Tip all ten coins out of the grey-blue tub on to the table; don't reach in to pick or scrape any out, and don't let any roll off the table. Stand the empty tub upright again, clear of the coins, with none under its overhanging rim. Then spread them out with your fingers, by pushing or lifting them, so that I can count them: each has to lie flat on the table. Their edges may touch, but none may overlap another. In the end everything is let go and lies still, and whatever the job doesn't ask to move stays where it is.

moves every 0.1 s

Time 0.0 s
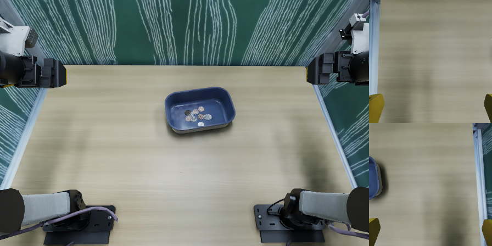C560 R589604341501585552600500499094 L413606339501587549600498501094

L514510503497500498500
L527520506494499497500
L543532510490498495491
L550539513488495494491
L558546514486493492489
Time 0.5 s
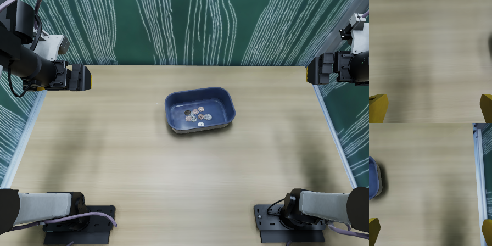C560 R589604341501585552600500499094 L428616342508592539600493498084

L563550515485491492493
L566552515484491492489
L568553514483490491492
L568553513483490491490
L570552512482491491493
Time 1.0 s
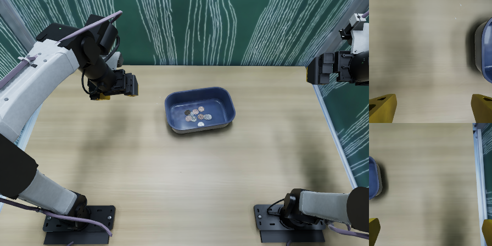C560 R589604341501585552600500499094 L455638349514597518599485506068

L569548511483492490491
L568541513485493489494
L561528513490494489493
L555522512491495489500
L538511507495496492500
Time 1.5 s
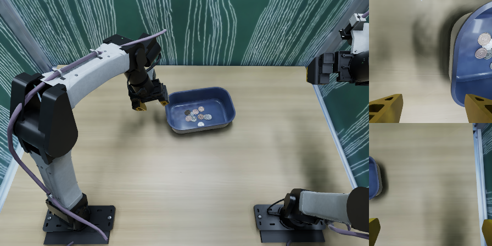C560 R589604341501585552600500499094 L476657353521598500597480515057

L524502505498497494500
L514494503500498495500
L512493504501499496500
L511494503501500496500
L510494503501500497500
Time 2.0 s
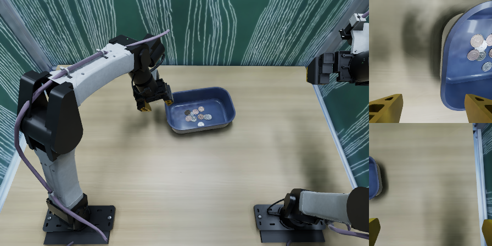C560 R589604341501585552600500499094 L479657354524597499596477518057

L509496502
L506499501
L503501500
hold
hold
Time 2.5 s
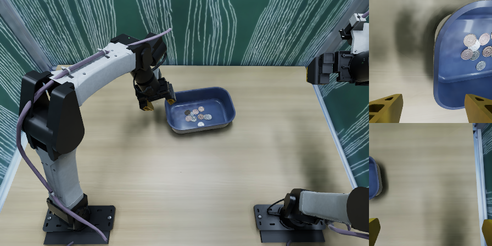C560 R589604341501585552600500499094 L481656354525597499595475518057

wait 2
L505507501494503499500
L510515502486506498500
L513526501479508497491
L513531501477510495491
L509530500479509493490
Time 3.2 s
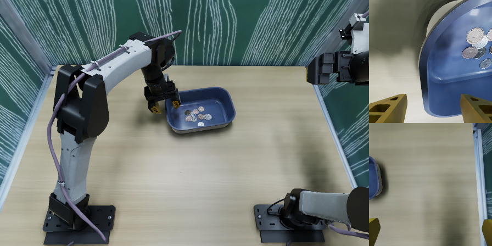C560 R589604341501585552600500499094 L487665355525594475596479517047

L505527500483508492493
L501520500487505493493
L499516500489504494500
L498508500494503495500
L497503501497502496500
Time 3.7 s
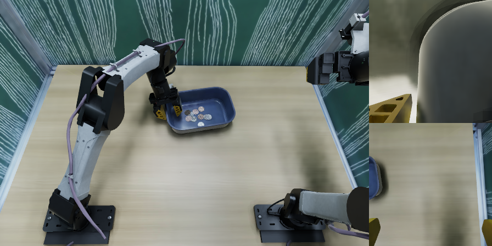C560 R589604341501585552600500499094 L489674354528587459596476515040

L495499501
L495499502
L494500501
L493500501
L494500501
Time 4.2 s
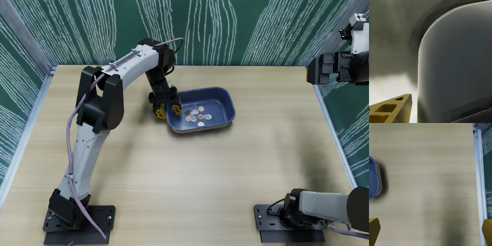C560 R589604341501585552600500499094 L488673354529586458596474514040

L496501500
L499501499
hold
hold
hold
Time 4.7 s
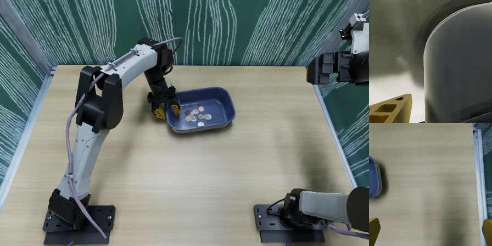C560 R589604341501585552600500499094 L488673354529586458596474514040

L500501499499500501461
L500501499499500501461
L500500500500500500486
hold
hold
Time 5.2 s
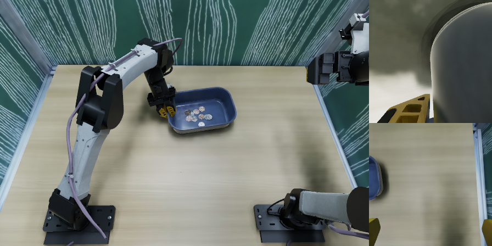C560 R589604341501585552600500499094 L488673354529585457596475514005

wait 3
L500488503506499502496
L499477506511499503496
L499472511519498504496
L501468515527498503496
L498465507534497504496
L495463496538496505496
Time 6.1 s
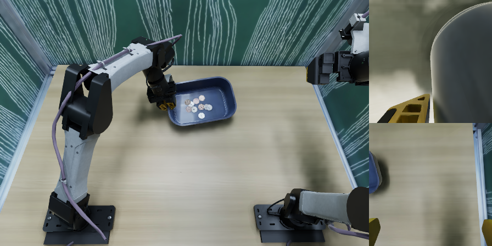C560 R589604341501585552600500499094 L487669360528595486596473508005

L487459477541494508496
L481456466544492509496
L476461453544491510496
L473467449545490510496
L473477452542489510496
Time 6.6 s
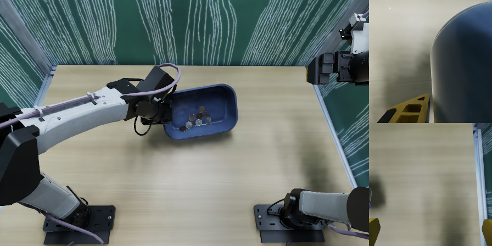C560 R589604341501585552600500499094 L484658341522588542598479494005

L474483459541488509496
L477490466539488507496
L479493468539488505496
L481497473535491505496
L483497477532493505496
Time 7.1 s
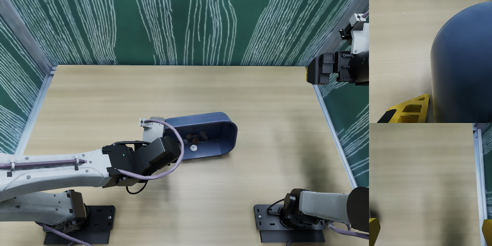C560 R589604341501585552600500499094 L482661323515565575599493487005

L481497494527492504496
L479497509523492502496
L473500522520490503496
L469503527517490506496
L463503532514489508496
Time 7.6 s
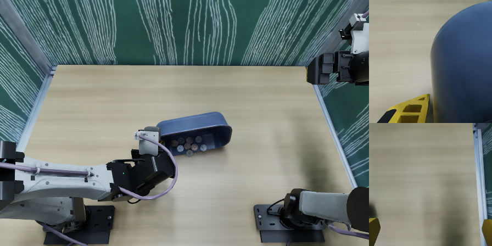C560 R589604341501585552600500499094 L478663327512545588599492491005

L460502534512489509496
L458501536511488511496
L458500537510488512496
L459498537508488512496
L461496537507488512496
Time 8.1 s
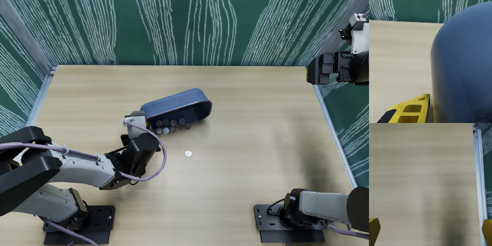C560 R589604341501585552600500499094 L464662344494532595600497507005

L463493536506489512496
L466488535506489511496
L469481535508489510496
L473475535510489508496
L478473531514489507496
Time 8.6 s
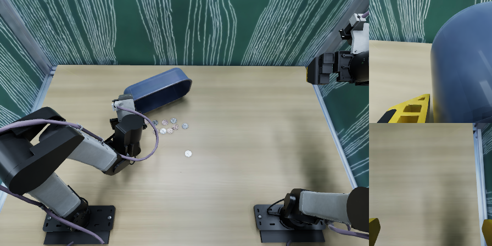C560 R589604341501585552600500499094 L450657359476518595597504524005

L480475526515489507496
L485496516509491511496
L488514509502493514496
L492515504499495512496
L494505502499496507496
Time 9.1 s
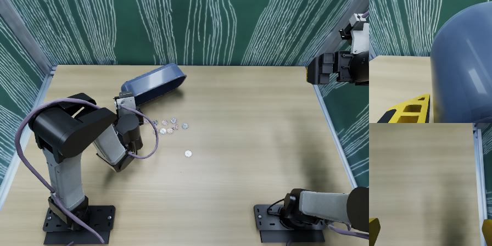C560 R589604341501585552600500499094 L446660364469507595595513530005

L495494502502496502496
L496491502503497499496
L496492501503497499496
L496492501503497498496
L497493501503497498496
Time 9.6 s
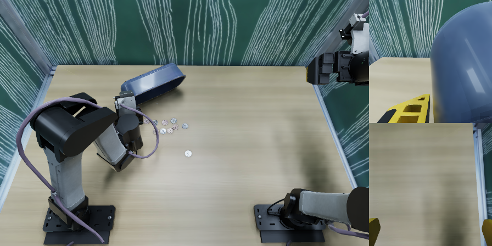C560 R589604341501585552600500499094 L446659365468506594594515531005

L498495501502498499496
L499496500
L499498500
L500498500
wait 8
L492494505492500494496
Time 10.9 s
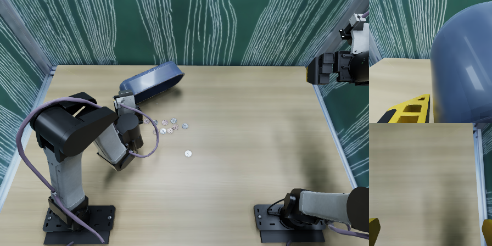C560 R589604341501585552600500499094 L445659365466507594593515533005

L484490511483500488496
L474486515477498477496
L472494517473496469496
L473501517469492461496
L475505518467489456496
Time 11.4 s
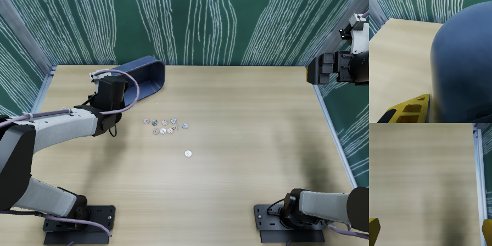C560 R589604341501585552600500499094 L428657368462557573592512538005

L478503515467487452496
L481502514468487451496
L484512508466489450496
L485521501464492449496
L488530493465494449496
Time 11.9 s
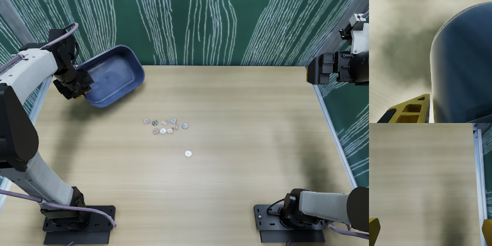C560 R589604341501585552600500499094 L411657367494597523579490561005

L491533490467495449496
L499532490474498455496
L504530493481499461496
L509523498489501472496
L512519501494502479496
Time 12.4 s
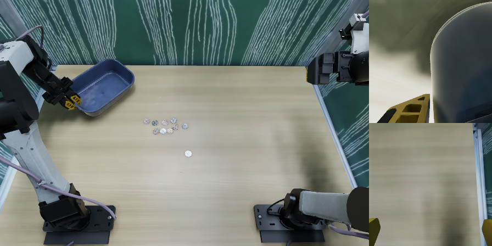C560 R589604341501585552600500499094 L404668362538592491566480573005

L512516501497502485496
L511516499496502487496
L510513498496501490496
L508511498497500492496
L507509498497500493496
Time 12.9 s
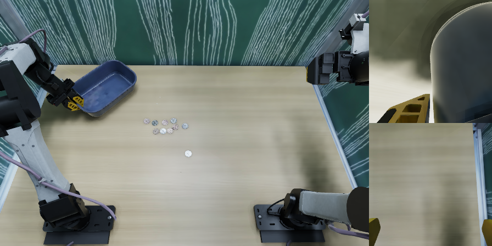C560 R589604341501585552600500499094 L405671363543589489566477572005

L507508497497500493496
L507508497497500493496
L507508497497500493496
L506507498497500495496
L504504499498500497496
L502502499
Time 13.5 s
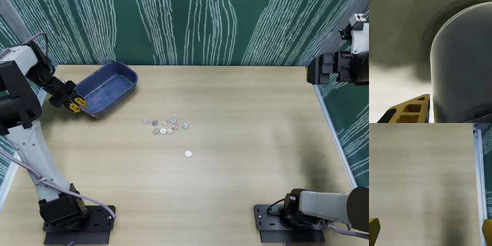C560 R589604341501585552600500499094 L407673362549586488564474572005

hold
hold
hold
L500501499500500500514
L500501499500500500514
L500501499500500500510
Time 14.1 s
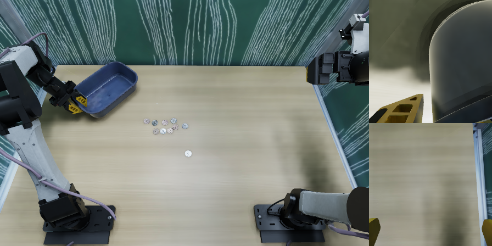C560 R589604341501585552600500499094 L407673362549586488564474572017

hold
hold
hold
L500496499501499503521
L499490499503499505521
L497474499508496511514
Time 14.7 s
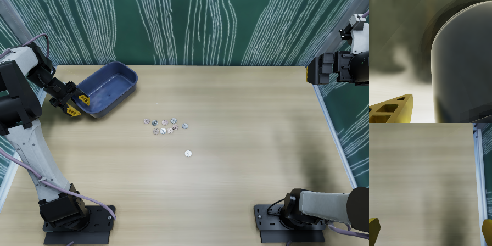C560 R589604341501585552600500499094 L407673362548587488564474572039

L494455501514494517505
L501443497519496520507
L510444491521499521505
L531463476519508518515
L546479465517516515513
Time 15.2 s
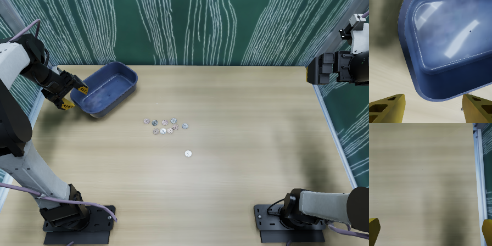C560 R589604341501585552600500499094 L412656360529595515572468562055

L558490456516523513520
L562494454518527513514
L562495454519529513520
L561495455520530513514
L551497461518526512516
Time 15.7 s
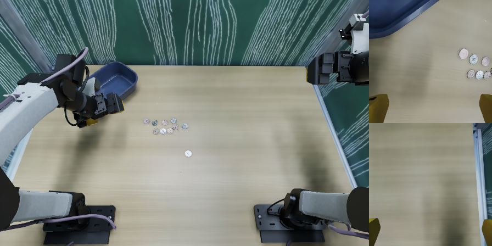C560 R589604341501585552600500499094 L442654341526592529593467519087

L542498466515521511510
L520500481510511508505
L504501492505503506500
L495501499503499505500
L496500500503499504500
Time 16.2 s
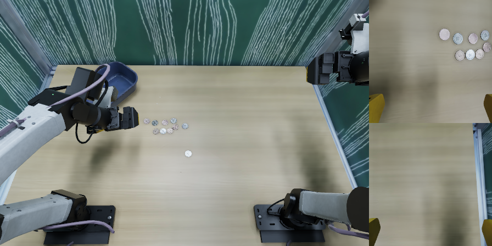C560 R589604341501585552600500499094 L450653335526590534596472501093

L497500499502499503500
L497500499502499502500
L498499499
hold
hold
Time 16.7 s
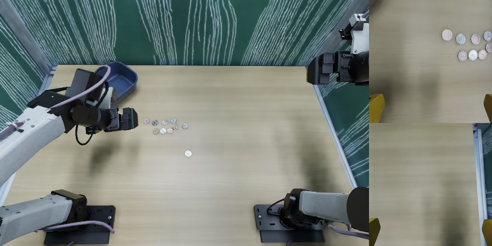C560 R589604341501585552600500499094 L449653335524590536597474501093

hold
hold
hold
hold
hold
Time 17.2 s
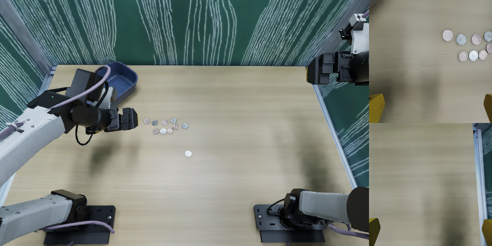C560 R589604341501585552600500499094 L449653335524590536597474501093

hold
hold
hold
hold
hold
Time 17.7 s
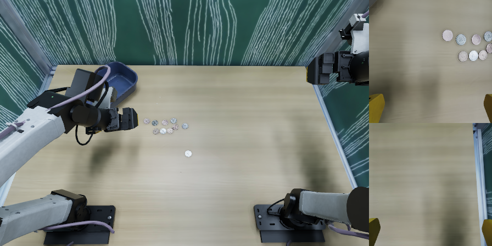C560 R589604341501585552600500499094 L449653335524590536597474502093

hold
hold
hold
hold
hold
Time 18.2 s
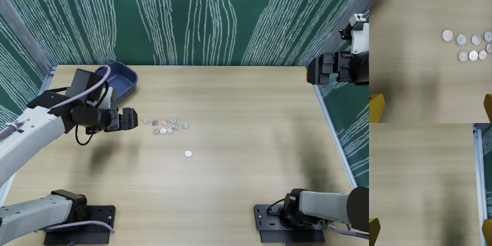C560 R589604341501585552600500499094 L449653335524590536597474502093

done
